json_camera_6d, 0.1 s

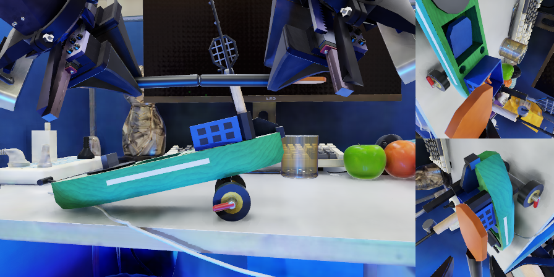R 63 -67 305, -35 49 80, -2 85 -53, 28. L -77 -55 321, 48 46 74, -1 -85 53, 11. Camera 111, 0 -100 -4
{"right": {"position": [0.063, -0.067, 0.305], "rotation": [0.937, 0.204, 0.283, -0.023, 0.845, -0.534], "gripper": 0.028}, "left": {"position": [-0.077, -0.055, 0.321], "rotation": [-0.876, 0.262, 0.405, -0.008, -0.847, 0.531], "gripper": 0.011}}

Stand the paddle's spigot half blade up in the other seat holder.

{"right": {"position": [0.058, -0.062, 0.310], "rotation": [0.932, 0.207, 0.297, -0.019, 0.846, -0.533], "gripper": 0.029}, "left": {"position": [-0.076, -0.055, 0.321], "rotation": [-0.876, 0.262, 0.404, -0.007, -0.846, 0.532], "gripper": 0.000}}
